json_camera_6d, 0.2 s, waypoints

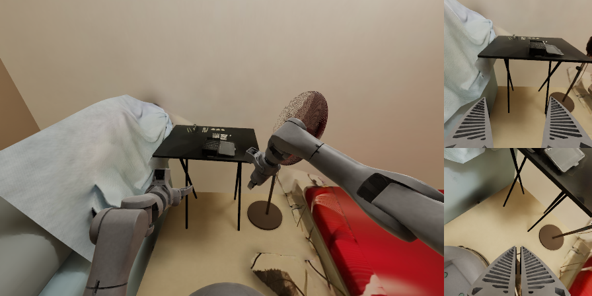R 136 180 835, -18 58 79, 73 -47 51, 7. L -191 165 741, 0 4 100, 100 0 0, 119. Base. Camera 598, 0 -86 -50
{"right": {"position": [0.136, 0.180, 0.835], "rotation": [-0.665, -0.664, 0.341, 0.725, -0.466, 0.507], "gripper": 0.007}, "left": {"position": [-0.191, 0.165, 0.741], "rotation": [0.001, -0.999, 0.044, 1.000, 0.001, 0.000], "gripper": 0.119}, "base": [0.000, 0.000, 0.000]}

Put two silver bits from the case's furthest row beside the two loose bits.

{"right": {"position": [0.127, 0.173, 0.826], "rotation": [-0.732, -0.593, 0.335, 0.661, -0.500, 0.560], "gripper": 0.008}, "left": {"position": [-0.191, 0.164, 0.741], "rotation": [0.002, -0.999, 0.049, 1.000, 0.002, -0.002], "gripper": 0.119}, "base": [0.000, 0.000, 0.000]}
